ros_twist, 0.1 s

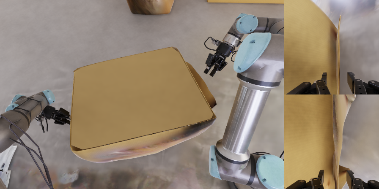R 529 -413 266, -41 66 -63, -11 -72 -69, 47. L 543 404 146, -42 -73 -53, -6 61 -79, 45. Camera 20 -1 1162, 49 -3 -87, -26 -96 -11

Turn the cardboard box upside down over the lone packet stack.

right_twist: {linear: {x: 0.007, y: -0.013, z: 0.060}, angular: {x: 0.01, y: -0.02, z: -0.01}}
right_gripper: {position: 0.080}
left_twist: {linear: {x: 0.008, y: 0.017, z: 0.054}, angular: {x: 0.00, y: -0.03, z: 0.00}}
left_gripper: {position: 0.080}
